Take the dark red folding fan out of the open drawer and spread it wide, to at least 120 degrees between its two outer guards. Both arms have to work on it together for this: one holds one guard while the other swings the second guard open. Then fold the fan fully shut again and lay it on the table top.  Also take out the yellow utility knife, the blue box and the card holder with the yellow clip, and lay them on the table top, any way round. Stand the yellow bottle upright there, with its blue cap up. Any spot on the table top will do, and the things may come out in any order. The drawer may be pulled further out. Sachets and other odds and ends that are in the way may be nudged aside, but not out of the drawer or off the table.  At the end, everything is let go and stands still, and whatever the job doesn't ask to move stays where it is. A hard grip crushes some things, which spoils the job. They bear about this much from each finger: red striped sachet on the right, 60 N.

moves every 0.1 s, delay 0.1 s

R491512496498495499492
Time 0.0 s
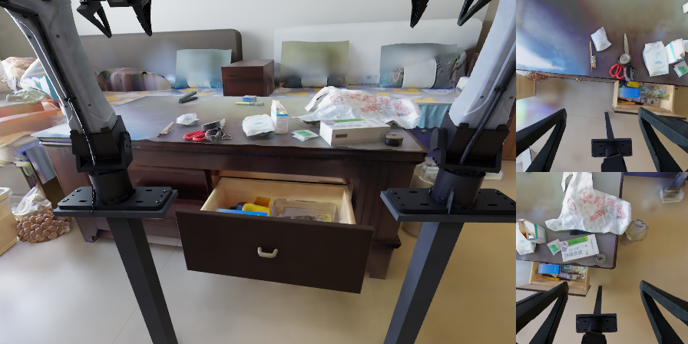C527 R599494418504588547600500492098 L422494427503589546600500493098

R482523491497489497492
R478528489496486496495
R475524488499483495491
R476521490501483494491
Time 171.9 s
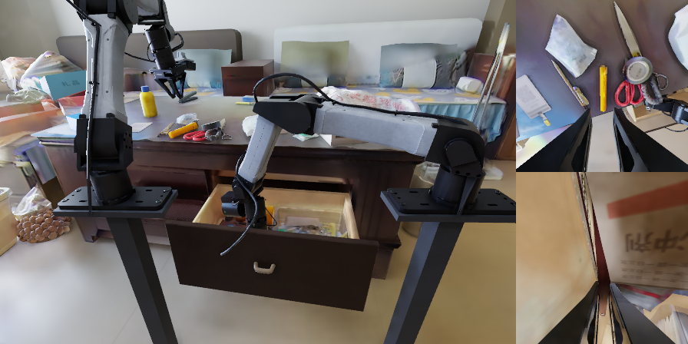C527 R501643381508593463527534590016 L430539471511598516588498452031

R526466498
R529464498496500500490
R526461499497500501490
R517457505498500504490
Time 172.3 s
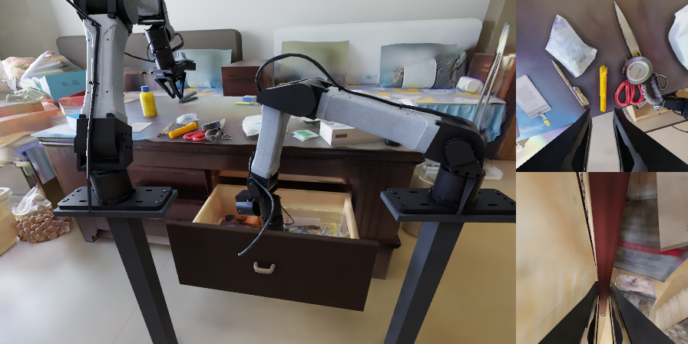C527 R513640377512592462526534591016 L430539471511598516588498452031

R512451507498501505490
R506448509498501506490
R504448511499501507490
R497457512500501507490
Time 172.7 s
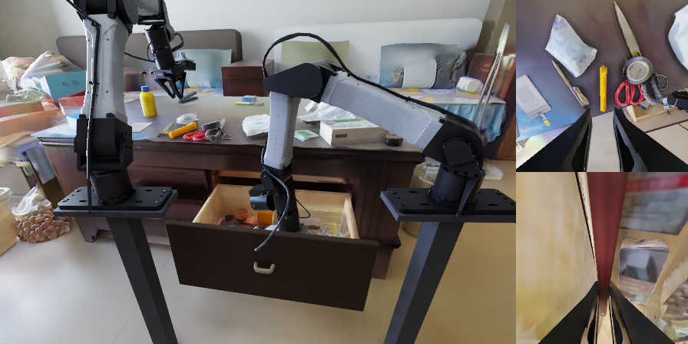C527 R523631376514591461527535590016 L430539471511598516588498452031

R491466513500501507490
R486474513500501507490
R486476512500501506490
R487476511500501506490
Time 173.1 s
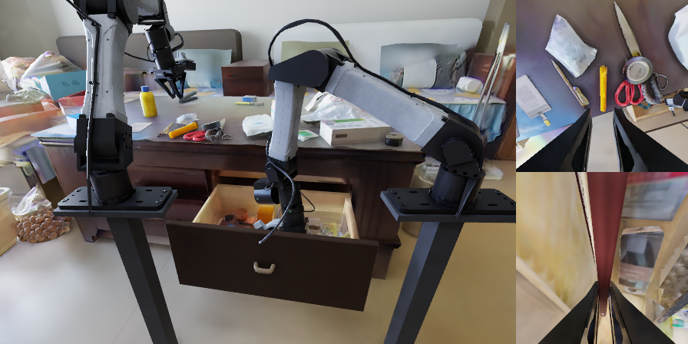C527 R523629376513591461526535590016 L430539471511598516588498452031

R487476511499501505490
R488477510499501505490
R490481507499501504490
R494487502
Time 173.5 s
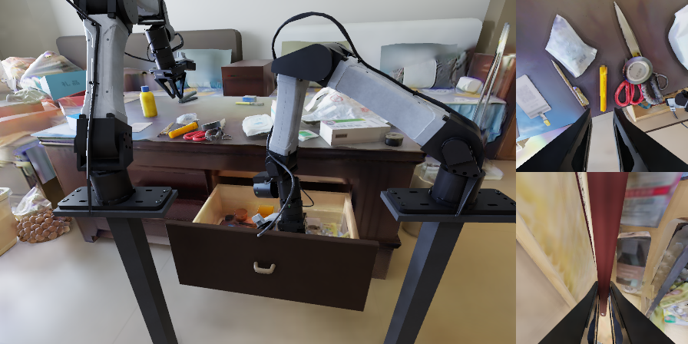C527 R521624379508592462525535590016 L430539471511598516588498452031

R498494499
R502498497
R502500498
hold
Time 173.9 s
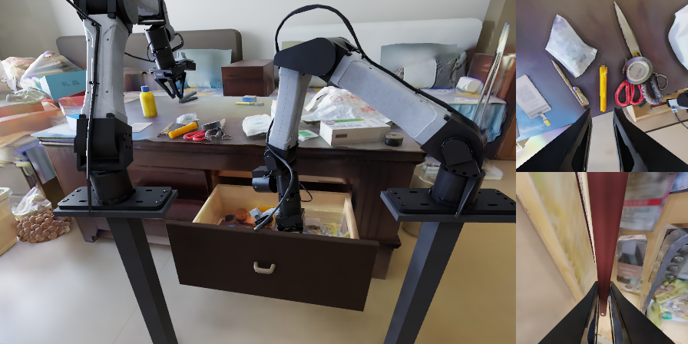C527 R520623379508592461525536590016 L430539471511598516588498452031

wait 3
R499491504
R498482507
R497468512
R495458517502501501490
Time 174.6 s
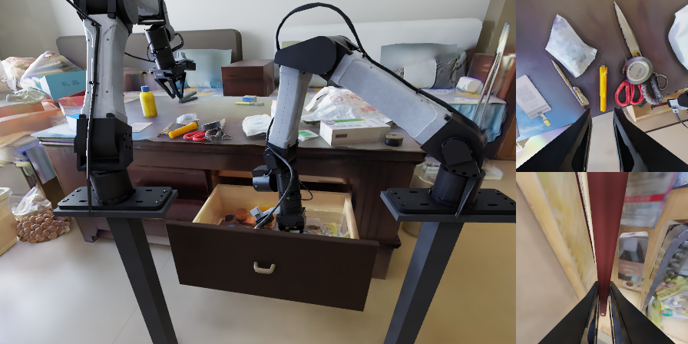C527 R520619380508591460525537589016 L430539471511598516588498452031

R495461515
R497461514503502502490
R499461512505504503490
R500458513506505504490
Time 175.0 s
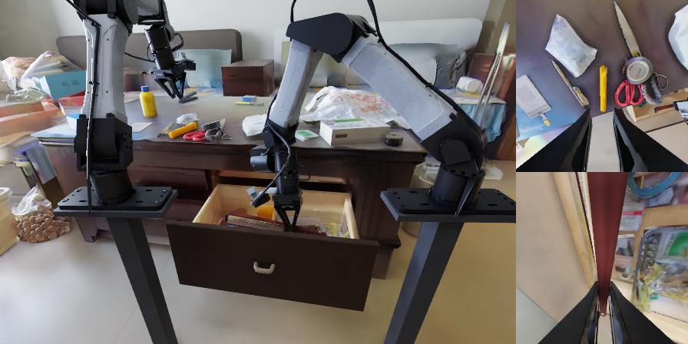C527 R517606385503593463526535590016 L430539471511598516588498452031

R502470509505504502490
R500464511506507504490 L503487493504494498500
R500456512507509504490 L506474485509488495500
R502449513508510505490 L509465482513485493500
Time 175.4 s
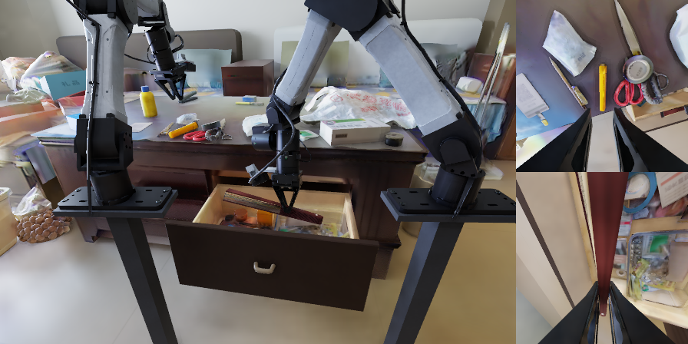C527 R516594388496595468527532591016 L430543467511599512589495455031

R498447517509510507490 L510449488519485493500
R500454515509510506490 L512445496522485492500
R504475508505508502490 L511460502517490493500
R506477507504508501490 L514470499515491492500
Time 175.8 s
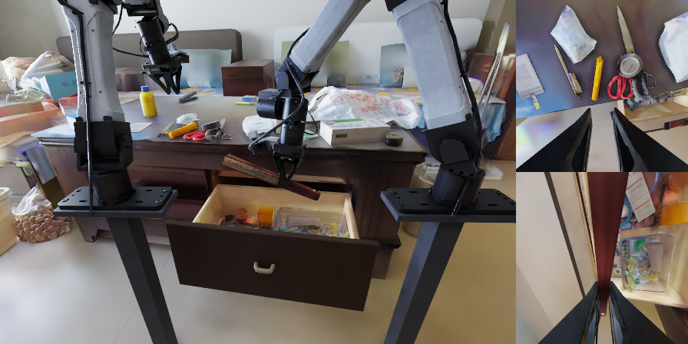C527 R514577393484596478531526591016 L431532461512596526595497469031

R506473510505508502490 L517474496515491492500
R506463513507509504490 L520472489516490491500
R503471512507508504490 L518467496516493493500
R504470513507508504490 L518465499518492492500
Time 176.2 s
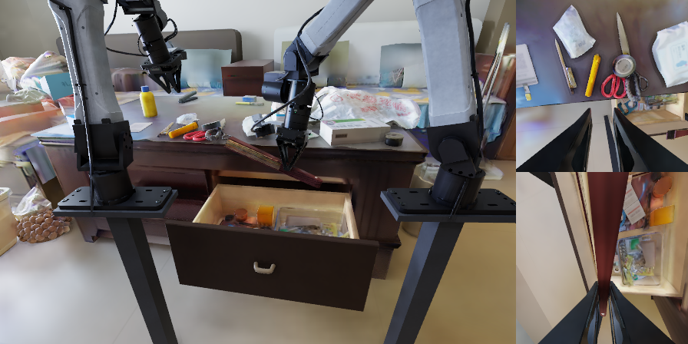C527 R515566395479596483535524590016 L434530455514594533597494477031

R506471513507508503490 L519470498518491491500
R507464516508509504490 L521476490518490490500
R505457519510510506490 L524474490519490489500
R504454520510510507490 L524473493521489488500
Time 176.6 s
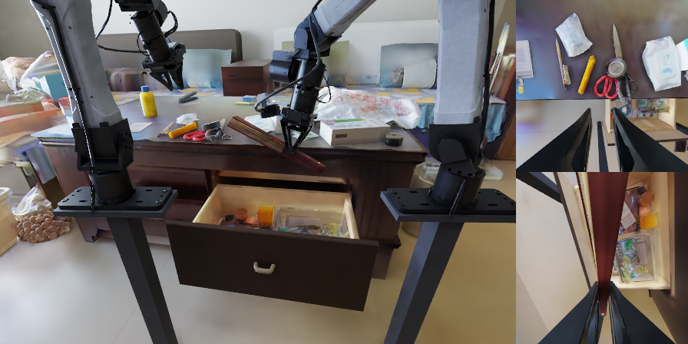C527 R518557397474596488540522589016 L439529449516590542598489486031

R503453522511510507490 L524474496522489488500
R500466520509508505490 L517476502518491491500
R499465520510508506490 L518478504518491491500
R500462521510508506490 L521480503519490490500
